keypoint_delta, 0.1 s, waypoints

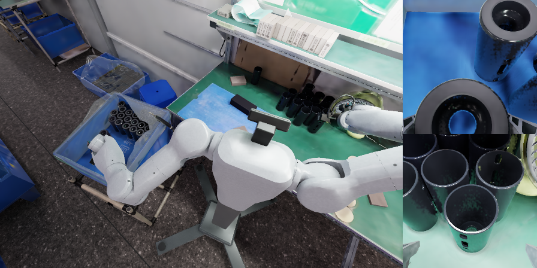R 625 719 565, 16 79 59, 97 0 -26, 76. L -568 936 481, -51 83 23, 40 0 91, 52. Camera 860, 0 83 56, 100 0 0

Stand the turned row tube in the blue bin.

R501501500495499502503499499 L498513503494501482509500515
